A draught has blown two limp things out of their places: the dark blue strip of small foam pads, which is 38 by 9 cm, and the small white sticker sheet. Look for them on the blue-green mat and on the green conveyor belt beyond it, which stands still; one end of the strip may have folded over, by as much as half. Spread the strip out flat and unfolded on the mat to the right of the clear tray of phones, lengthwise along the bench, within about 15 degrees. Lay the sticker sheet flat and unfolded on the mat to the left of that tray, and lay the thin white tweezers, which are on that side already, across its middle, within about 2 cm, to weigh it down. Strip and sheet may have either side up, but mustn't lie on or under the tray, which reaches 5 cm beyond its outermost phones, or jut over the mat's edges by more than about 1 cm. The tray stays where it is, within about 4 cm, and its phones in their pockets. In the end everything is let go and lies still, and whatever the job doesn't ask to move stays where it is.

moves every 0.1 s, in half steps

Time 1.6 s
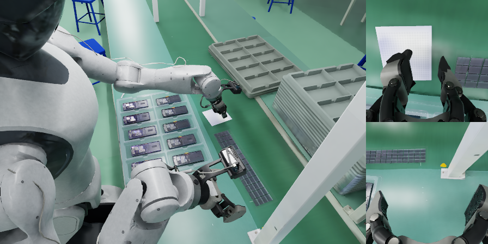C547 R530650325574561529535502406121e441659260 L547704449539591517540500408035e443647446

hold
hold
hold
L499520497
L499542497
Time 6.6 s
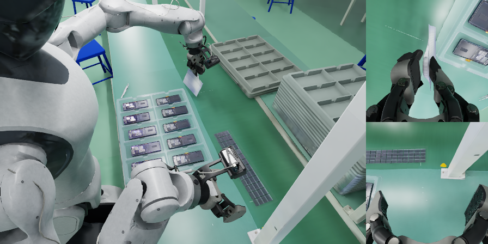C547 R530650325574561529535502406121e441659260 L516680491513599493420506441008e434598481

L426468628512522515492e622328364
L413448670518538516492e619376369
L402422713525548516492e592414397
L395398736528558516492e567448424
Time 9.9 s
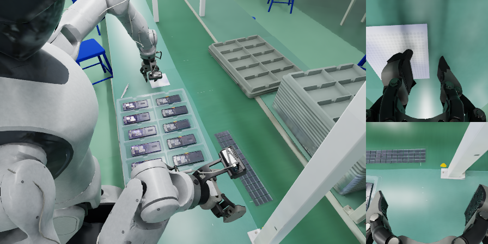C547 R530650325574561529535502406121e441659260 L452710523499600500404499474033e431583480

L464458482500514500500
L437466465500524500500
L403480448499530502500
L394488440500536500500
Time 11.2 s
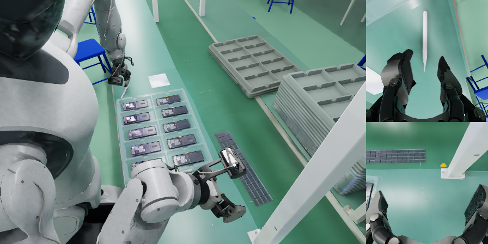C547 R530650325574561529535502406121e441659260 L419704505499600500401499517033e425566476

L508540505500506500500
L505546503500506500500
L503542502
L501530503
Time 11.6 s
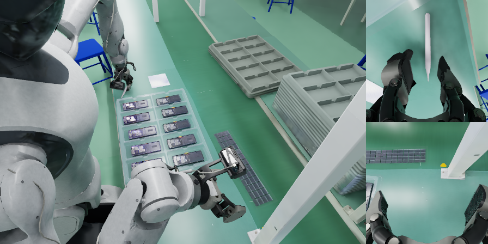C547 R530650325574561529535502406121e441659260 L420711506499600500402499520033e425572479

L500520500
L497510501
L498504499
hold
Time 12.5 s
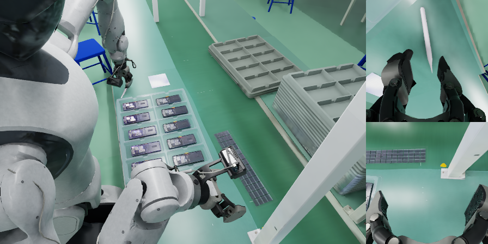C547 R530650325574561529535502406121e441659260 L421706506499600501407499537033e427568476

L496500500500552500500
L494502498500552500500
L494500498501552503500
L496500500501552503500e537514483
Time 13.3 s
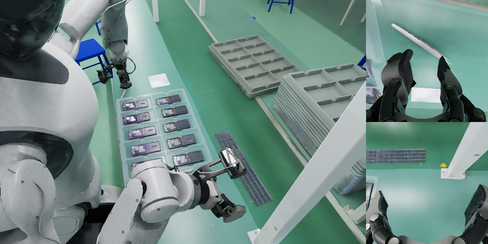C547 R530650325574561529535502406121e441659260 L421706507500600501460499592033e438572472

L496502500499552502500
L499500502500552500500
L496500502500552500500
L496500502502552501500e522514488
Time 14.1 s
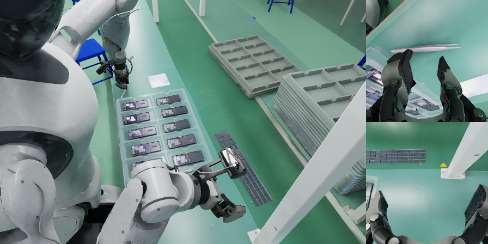C547 R530650325574561529535502406121e441659260 L422706507502600501536499593033e445578467

L497500501502552501500e554548461
L489500498500552504500
L488500500500552504500
L487502501501554506500e557604437
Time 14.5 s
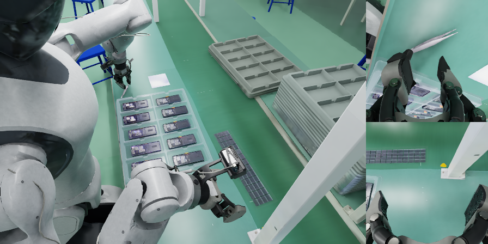C547 R530650325574561529535502406121e441659260 L423706507503600500568498573033e456591458

L487502501501554506500e540596445
L486500503501552506500
L491500504501552503500
L494500501501552503500e508564469
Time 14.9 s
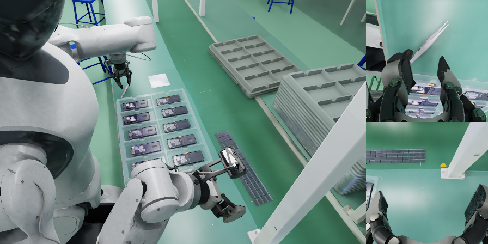C547 R530650325574561529535502406121e441659260 L423706507502600500591498541033e461606450

L493500500501552503500e506564468
L493500503501554503500
L493500503501552503500
L497500501501552503500e496556473
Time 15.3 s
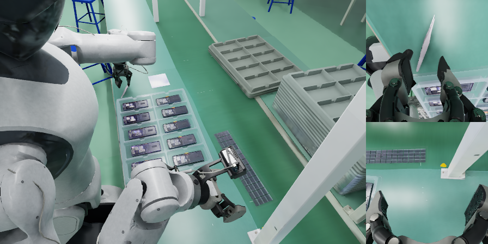C547 R530650325574561529535502406121e441659260 L423706506502600500600498503033e462616445

L497506501501548503500e491566473
L492514502501544503500
L494526501502524501500
L496534502e484548488
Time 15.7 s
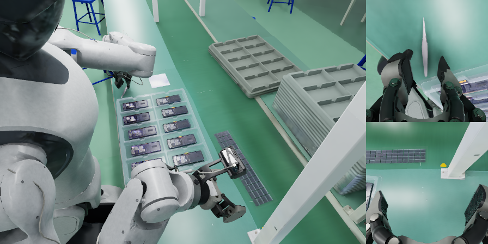C547 R530650325574561529535502406121e441659260 L422710506502600500598498480033e460625442

L499530497e485546486
L494520498
L497508501
hold
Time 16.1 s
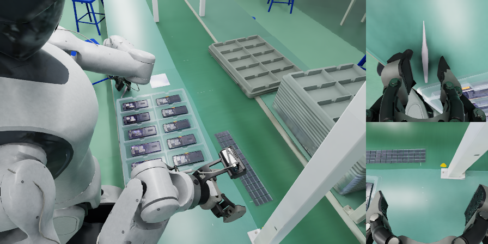C547 R530650325574561529535502406121e441659260 L422713506501600500598499479033e458630440

hold
hold
L502502501500500500466
L502502501500500500466
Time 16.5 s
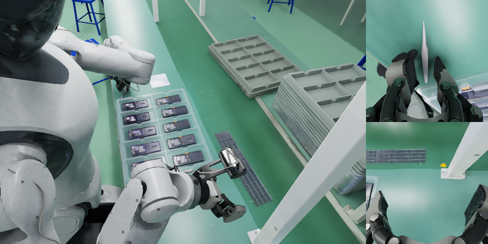C547 R530650325574561529535502406121e441659260 L422713506501600500598499479014e458630440

L500500500500500500478
L500500500500500500493
L500500500500500500493
L500500500500500500493
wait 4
L511476505
L523452512
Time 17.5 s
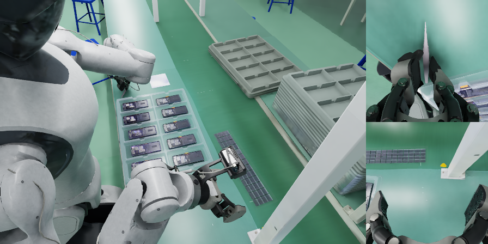C547 R530650325574561529535502406121e441659260 L423711506501600499598499479007e459629440

L556446531
L582452543
L614472556
L627486564
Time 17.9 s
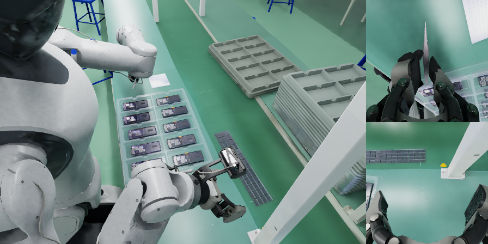C547 R530650325574561529535502406121e441659260 L441704515500600500598500481007e460623442

L631498562
L625502561
L596520550
L569536537
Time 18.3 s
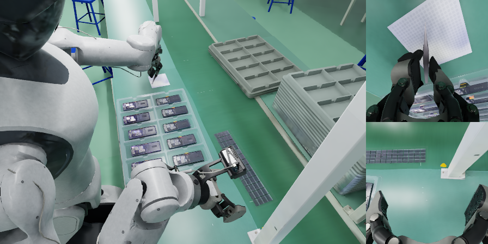C547 R530650325574561529535502406121e441659260 L463706526501600500598499480007e458622450

L535542520
L518536509
L505524503
L500514500
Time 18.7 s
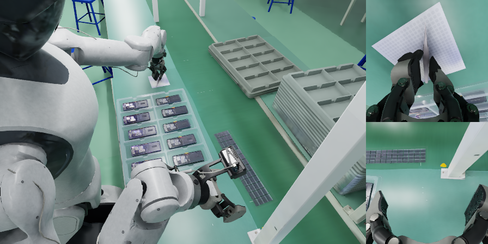C547 R530650325574561529535502406121e441659260 L467712528501600500598499479007e454625454

L500506500
L499502502
hold
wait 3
L500500500500500500523
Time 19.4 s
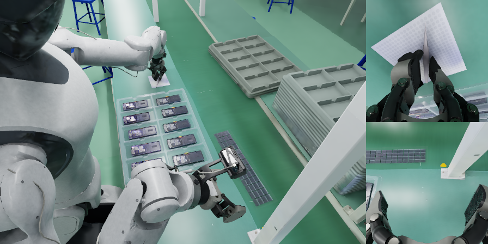C547 R530650325574561529535502406121e441659260 L466713528501600500598499479009e454625454

L500500500500500500523
L500500500500500500518
hold
hold
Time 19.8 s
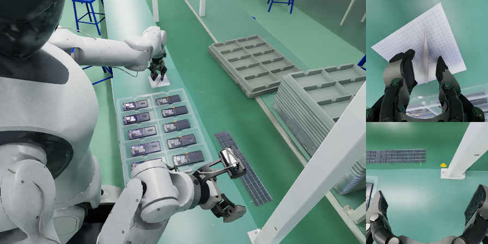C547 R530650325574561529535502406121e441659260 L466713528501600500598499479028e454624454

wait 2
L500478500
L500458500
L499426509500500500512
L500408514500500500512
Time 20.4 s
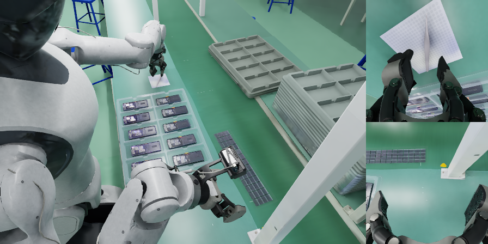C547 R530650325574561529535502406121e441659260 L466703528501600499598499479036e456620454

L497394531503498499540
L495388542503498499536
L494414536501500498533
L498444525501500498516
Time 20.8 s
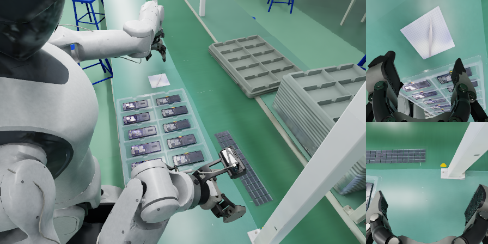C547 R530650325574561529535502406121e441659260 L465685535501600500598499480080e456612457

L499474509500500500507
L501488503
hold
hold
R520522510497500505489
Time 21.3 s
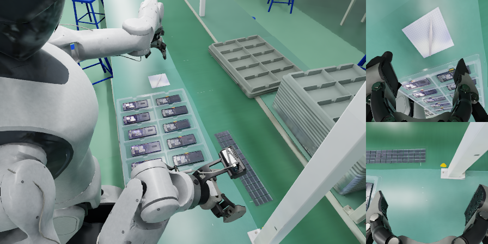C547 R530650325574561529535502406121e441659260 L465683535501600500598499480083e456611458

R540546519495498511489
R562572533493496519473e560480514
R577586539490496522479e575474524
R586594536485496524469
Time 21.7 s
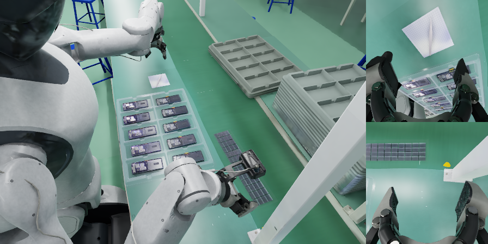C547 R543666330564572526537500407089e453656265 L465683535501600500598499480083e456611458

R587594541487496525479
R586594548489496524468
R585592549491496525478e578470578
R581592547490498522469e574462581
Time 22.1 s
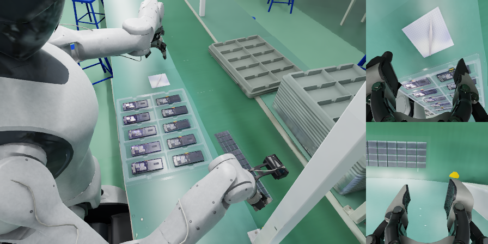C547 R560686339550584521539500408051e468652280 L465683535501600500598499480083e456611458

R581588540490498520480
R561578534494498513488
R546568532497500508500
R527548522
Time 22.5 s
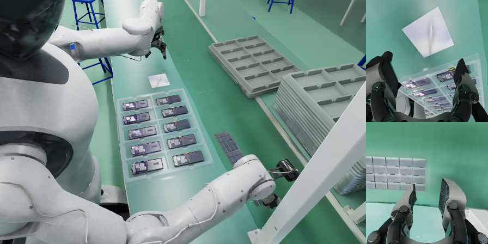C547 R572701344543588518540499408035e476647294 L465683535501600500598499480083e456611458

R512528515
R506510506
R501504503
hold
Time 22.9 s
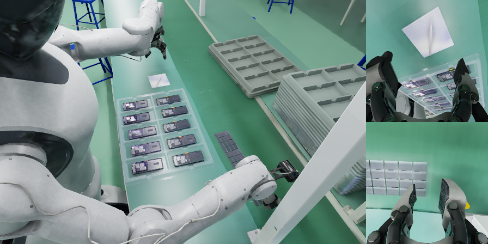C547 R573703345543589518540499408035e477646297 L465683535501600500598499480083e456611458

hold
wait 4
R501520498
R501542498
R498548496
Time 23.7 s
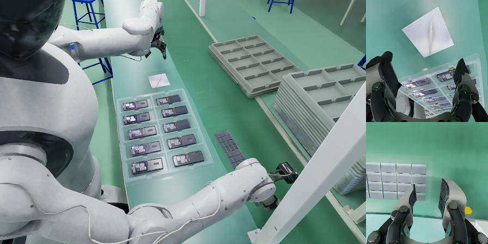C547 R574708345543588518540499408035e477646298 L465683535501600500598499480083e456611458

R497544498
R498530499
R497522501
R497510501
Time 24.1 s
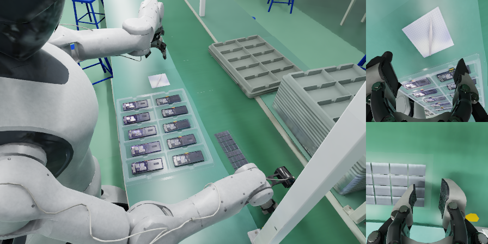C547 R574713345543589518540499408035e477646300 L465683535501600500598499480083e456611458

R497504501
hold
hold
hold
R498502499500500500464
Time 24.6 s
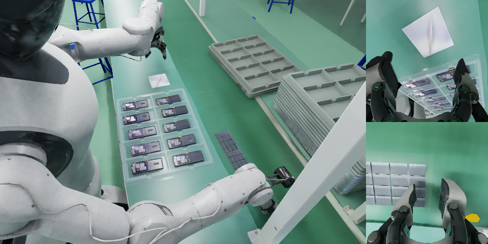C547 R574713345543589518540499408029e477646300 L465683535501600500598499480083e456611458

R498502499500500500464
R501502498500500500478
R501500498500500500492
R501500498500500500492
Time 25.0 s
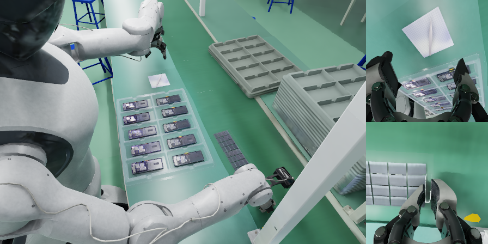C547 R573714345543589518540499408008e477647300 L465683535501600500598499480083e456611458

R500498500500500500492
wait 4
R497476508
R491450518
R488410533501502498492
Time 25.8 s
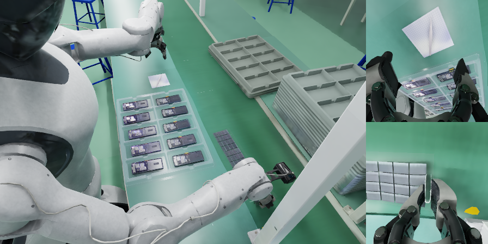C547 R572707347542589517539499408008e477646299 L465683535501600500598499480083e456611458

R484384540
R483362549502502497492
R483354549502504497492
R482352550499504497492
